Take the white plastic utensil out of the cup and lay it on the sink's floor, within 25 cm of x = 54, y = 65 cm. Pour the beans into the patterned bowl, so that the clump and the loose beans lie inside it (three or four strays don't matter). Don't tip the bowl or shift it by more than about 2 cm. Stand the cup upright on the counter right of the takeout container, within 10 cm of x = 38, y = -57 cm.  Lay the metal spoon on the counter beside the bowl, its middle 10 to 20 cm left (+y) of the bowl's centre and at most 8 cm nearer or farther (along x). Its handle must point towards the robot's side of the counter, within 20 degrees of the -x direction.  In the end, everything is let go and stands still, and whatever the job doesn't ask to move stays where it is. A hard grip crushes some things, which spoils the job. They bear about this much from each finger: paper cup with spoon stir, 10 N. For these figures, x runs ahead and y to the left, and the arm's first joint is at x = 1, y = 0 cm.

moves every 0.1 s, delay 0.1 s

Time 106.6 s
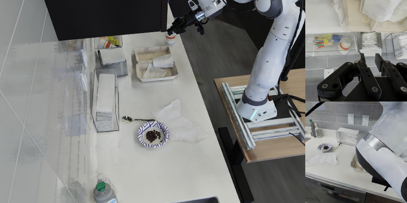C550 R521728570418556486513495401027e627629495

R491502455497504492500
R489504451497505491500
R492503459497505493500
R492504457497505492500
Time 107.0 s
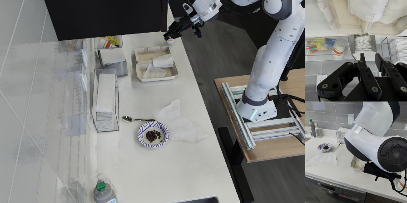C550 R516729559423562487512495401027e630628492

R492505457497505491500
R491506452497505490500
R493505460497504492500
R493505459498505492500
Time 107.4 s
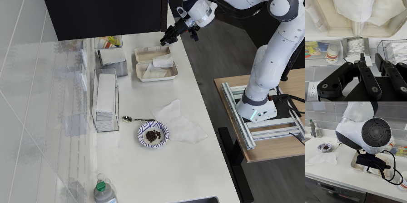C550 R511730548429569488511495401027e631627489

R493506459498505491500
R491507454498505490500
R494506461497505492500
R494506461498505492500
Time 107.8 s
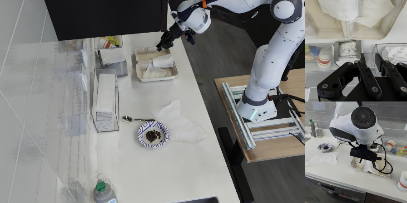C550 R506731537435575490510495401027e631627487

R494507461498506491500
R492508457498506490500
R494508464498506492500
R493509464498506492500
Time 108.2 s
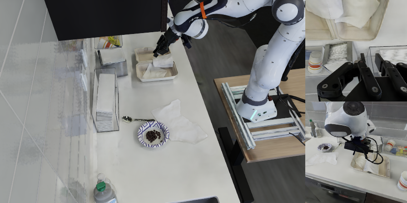C550 R501731525442581491509495401027e630627485

R493512465498506491500
R490513462499506489500
R492512470499506491500
R490513469498506492500
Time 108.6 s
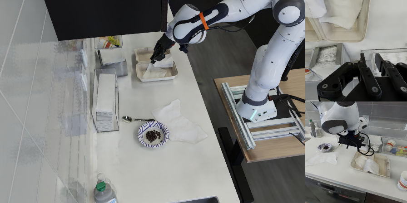C550 R498733513449586492508496400027e628627483

R488514469498507491500
R486516465498507490500
R488514471498506491500
R489516468497506491500
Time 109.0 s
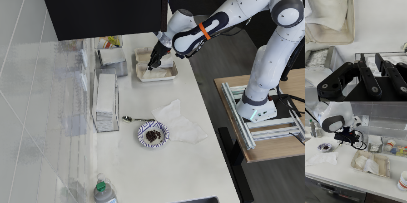C550 R495736503456589495506498400027e624628481

R490518467498506489500
R490521463498506488500
R492518469498505490500
R491519468497505490500
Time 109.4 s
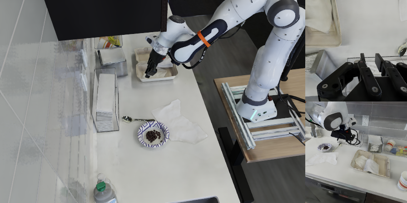C550 R492740493464593497505498400027e619628481

R491520466498506489500
R489521461498506488500
R490518466498505490500
R490519463498505490500
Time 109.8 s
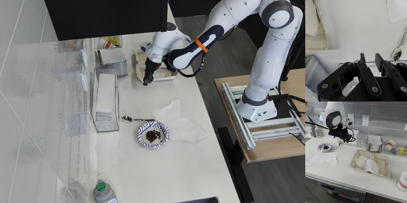C550 R489744483472596498504499400027e613630481

R490520462498505489500
R489522457499506488500
R490518464499505490500
R490519463499505490500
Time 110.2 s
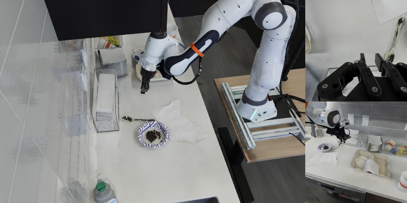C550 R486749473480598498503499400027e605633481

R490521462499505489500
R489523457500506487500
R491519464500505489500
R490522464500505490500
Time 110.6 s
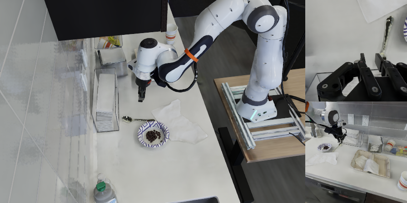C550 R484753462489599499502499400027e597636480

R492524468500505491500
R493525470500505491500
R495522474500505492500
R496522479500504494500
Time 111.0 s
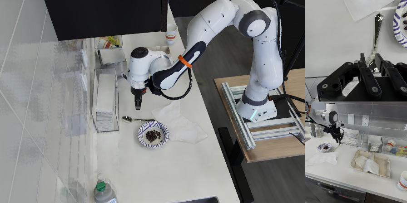C550 R481758455495600500501500400027e590641479

R498520484500504495500
R500519488500504496500
R501517490501504496500
R502515490501504497500
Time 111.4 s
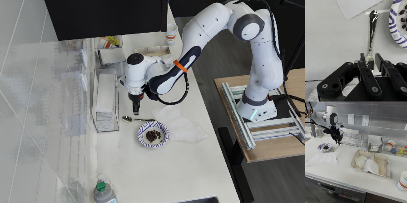C550 R480763452497600499501499400027e586644478

R502514490501504497500
R503514491501504497500
R503514491501504497500
R503512493501504497500
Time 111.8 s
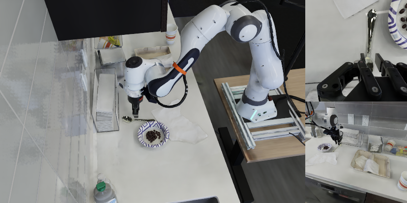C550 R479765450498600499501499400027e584646478

R503510494501504498500
R503507495500504498500
R503506496500504498500
R503505496500504498500
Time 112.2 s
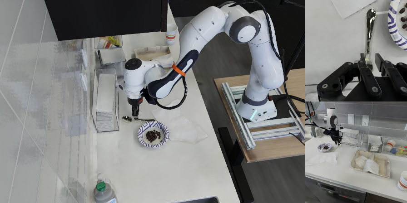C550 R479766450499600500501500400027e583646478

R504505496500504498500
R504506496500504498500
R504506495500504498500
R504506495500504498500
R504506495500504498500
R504506495500504498500
R504506495500504498500
R504505495500503498500
R503503496500503498500
R502501497
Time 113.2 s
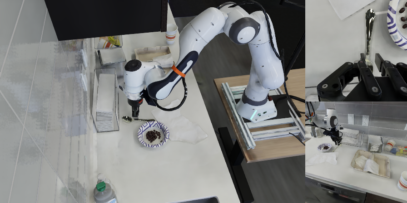C550 R480768449499600500498500400027e582647477

R502499499
R502499499
R502499499
R502499499
R503499499
R503499499
R503499499
R503499499
R503499499
R502499498
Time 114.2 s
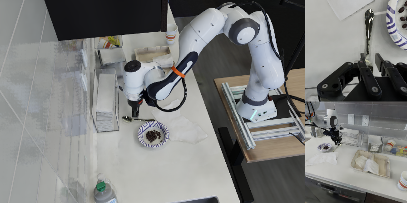C550 R480768449500600501497501400027e582647477

R502499498
R501499498
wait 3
R502502500499499500500
R502505501
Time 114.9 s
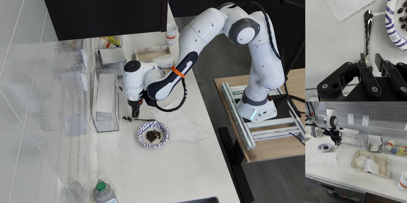C550 R480768449501600500497500400027e582647477

R503507502500497500500
R503510502500497500500
R502512502500497500500
R501512501500497501500
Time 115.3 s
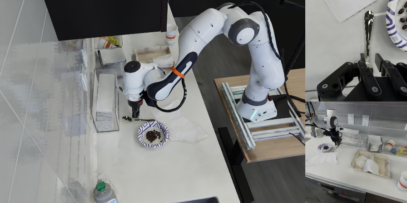C550 R481769449502600500497500400027e581648477

R500512501499497501500
R499512501499497502500
R498510501499497502500
R498510501499497502500
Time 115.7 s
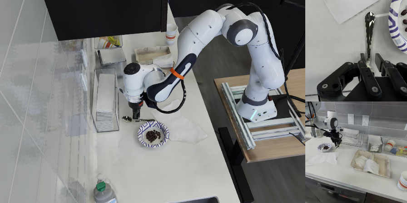C550 R481772449502600500497500400027e580649476

R499511501500497502500
R498511500500497503500
R498511500500497503500
R499511500500497503500
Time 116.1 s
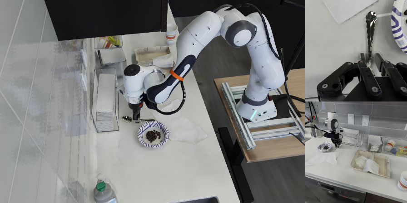C550 R481775449502600500497500400027e579649476

R499511501500497502500
R499510502500497502500
R500500500500500500500
hold
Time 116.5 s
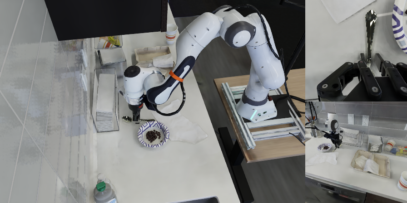C550 R481775449502600500497500400027e579650476

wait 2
R500500500500500500472
R500500500500500500472
R500500500500500500475
R501501500500500500485
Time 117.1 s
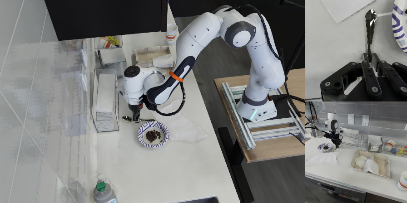C550 R481775449502600500497500400007e579650476

R501501500500500500493
R501501500500500500493
R501501500500500500493
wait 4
R502495500
R504489500
R508477500
R513465499
R517454499
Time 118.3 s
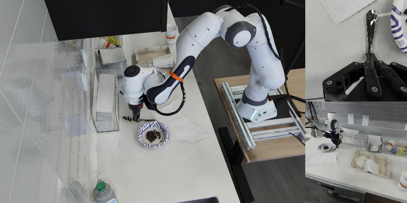C550 R481773448503600500496500400007e581648476

R521447499
R520459500
R517473501
R514487502
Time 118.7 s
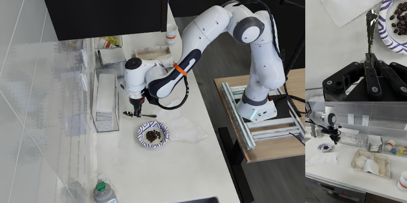C550 R484761447502600500496500400007e586644475

R511496503
R507498502
R504497502
R502496502
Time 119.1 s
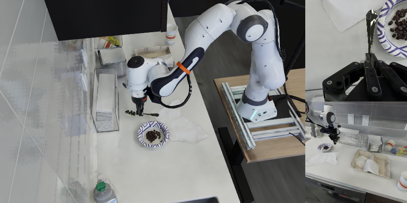C550 R486761448503600501496501400007e588642475

R501496501
R501495501
R501495501
R501495501
R501495501
R501495501
R501496501
R501497501
hold
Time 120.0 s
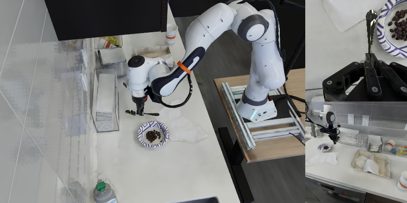C550 R486760448503600501497501400007e589642475

hold
R499501501
R498502500
R498501499
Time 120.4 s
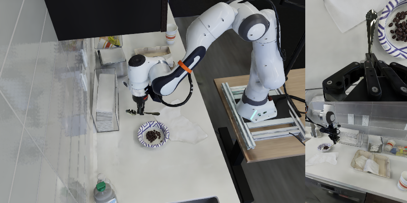C550 R487760449503600501497501400007e589641476

R498501498
R498501498
R498501498
R498501499
R498501499
R499497488500499500493
R501493476499498500493
R504488464500497500493
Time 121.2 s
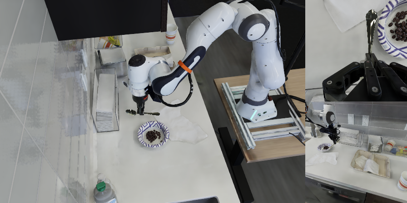C550 R487760447502600500498500400007e590641475

R506485456500496501493
R507482452501497500493
R506486464
R511488467501499499493
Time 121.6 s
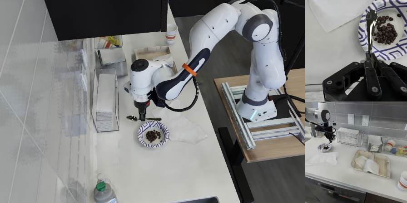C550 R489756434501600499504499400007e591640473

R515490468501499499493
R520490464501499499493
R518493473
R522495472502499499493
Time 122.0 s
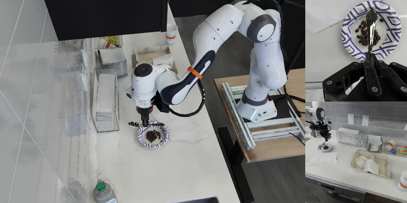C550 R493753423500600498508498400007e593639470

R525497471
R528498466502499499493
R522498473
R518501470502499500493
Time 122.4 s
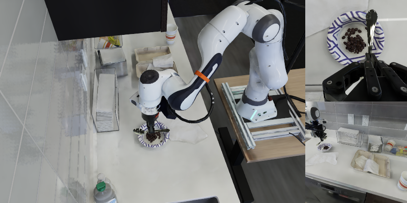C550 R500753414501600498511498401007e595639468

R514504468502499500493
R512507462502499500493
R509515458502499501493
R504523456
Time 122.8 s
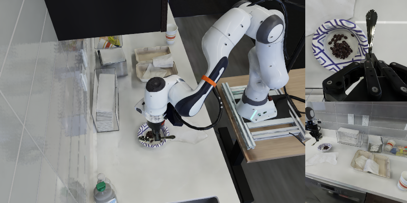C550 R506753404501600498514498401007e596639465

R498529457502500501493
R493534463
R489535469
R487533475502501502493
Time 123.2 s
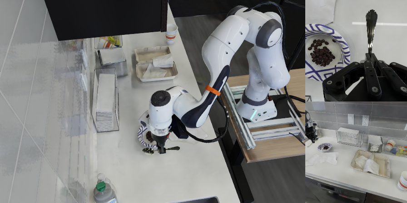C550 R509761393502600497516497401007e593642461

R486529480502502502493
R486520487503502502493
R486517491503502502493
R487516493503502502493
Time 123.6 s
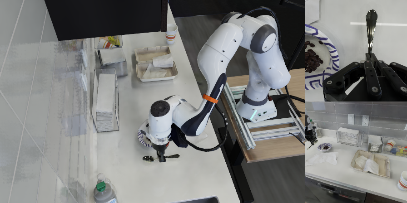C550 R509767389502600497516496401007e589645459

R487516494503501502493
R488517495503501502493
R488516495503501503493
R488516495503501503493
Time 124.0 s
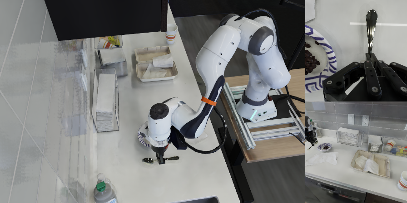C550 R508770388503600496516496401007e587647458

R489516495504502503493
R490514495504502502493
R490511496503502502493
R489508496503501502493
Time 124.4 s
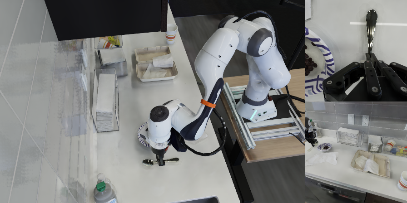C550 R509773388502600497515496401007e586648457

R488506497503501502493
R489506497503501502493
R489506497503501502493
R490507498503501502493
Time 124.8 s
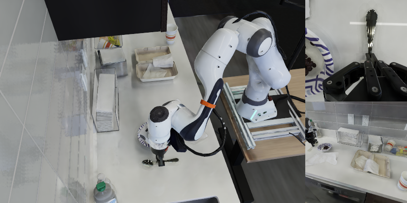C550 R508772388502600497515496401007e586648457

R490507498503501502493
R490507498503501502493
R490507498503501502493
R490506497503501502493
R491506497503501502493
R494505497
R496503498
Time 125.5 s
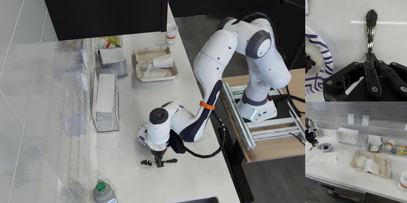C550 R507774387501600498515498401007e585649456

R497501499
R497501500
R497501500
R497501500
R497501500
R497501500
R497501500
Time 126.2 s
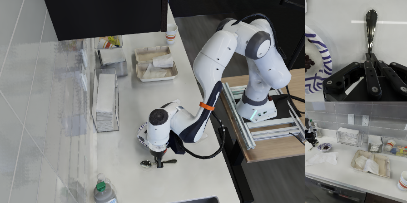C550 R506774387501600498515498401007e585650456

R498501500
hold
hold
hold
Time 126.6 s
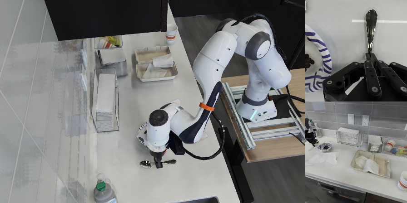C550 R506774387500600499515499401007e585650455

hold
R501499500500500499521
R501498500500500499521
R501498500500500499521
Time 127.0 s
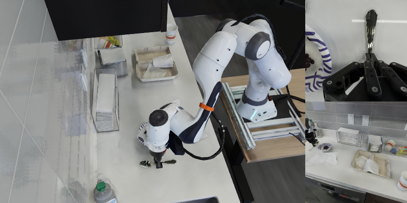C550 R505774387500600499514499401016e585650455

R502498501501500499511
R502498501
R503497501
R503486502
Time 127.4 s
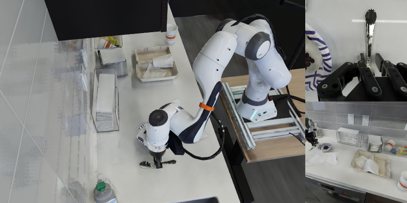C550 R505774387500600499514499401028e585650455

R503476504
R506454508500500499532
R510436511500500499532
R515423517499500499530
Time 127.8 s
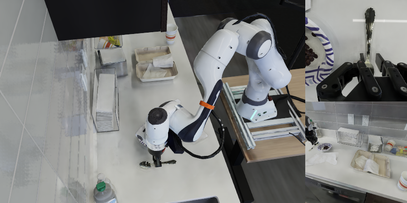C550 R504766387499600501514501401039e588647456

R520418520499500498521
R520440518498499498511
R518466514498498498500
R516489509498498497500
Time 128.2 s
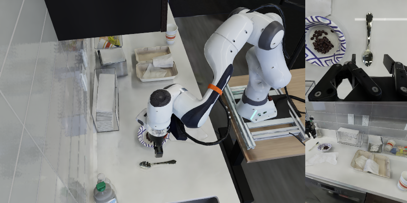C550 R505745391497600501513502401060e595640460

R515502507498498496500
R513505505498498496500
R512503504497498497500
R510501503497498497500
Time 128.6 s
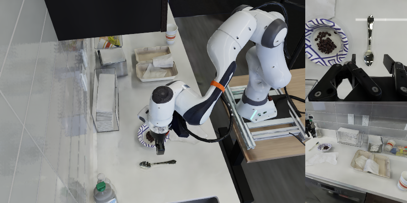C550 R506745392498600502513502401060e597639460

R510501503497498497500
R509500503497498497500
R509500503497498497500
R509500502497498497500
R510500502497498497500
R510500502497498497500
R510500502497498497500
R510500502497498497500
R510500502497498497500
R508499503498499498500
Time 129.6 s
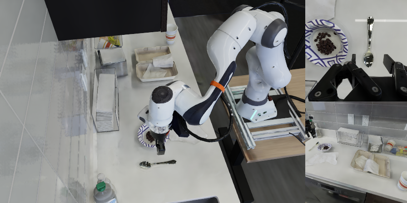C550 R507746392499600501514501401060e597639461

R506498503
R504498502
R504498500
R503498500
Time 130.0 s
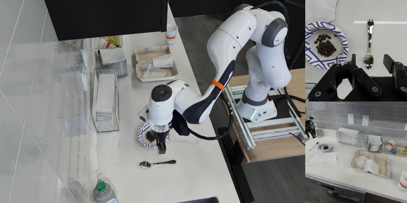C550 R508746393500600500514500401060e598639461

R503498499
R502498499
R502498499
R502498499
R502498499
R502498499
R502499499
R502499500
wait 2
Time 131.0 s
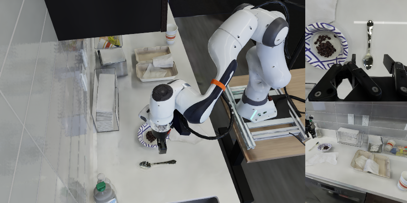C550 R509745393500600500514500401060e598638461

hold
hold
hold
hold
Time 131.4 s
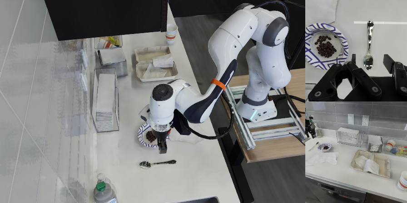C550 R509745393501600500514500401060e599638461

done
